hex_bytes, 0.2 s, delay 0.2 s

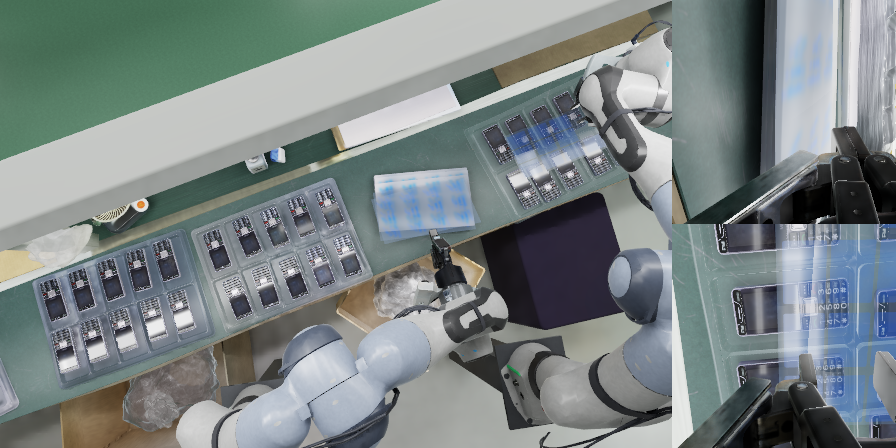R 650 1103 444, 0 100 -1, 37 -1 -93, 38. L 274 1196 131, -20 38 90, -8 -93 37, 2. Camera 1272, 0 99 13, 100 0 0

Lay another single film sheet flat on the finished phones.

8008008008008008009097FC8E273087C8007FAFF5
